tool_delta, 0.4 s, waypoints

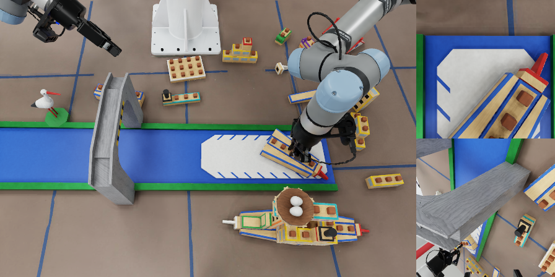R -226 573 526, 75 56 -37, -16 68 72, 51. L 288 727 305, 2 100 -1, 0 -1 -100, 17. Camera 791, 4 91 42, 100 -5 0

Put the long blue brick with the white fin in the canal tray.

R530532516472540532501 L502498502501500499483
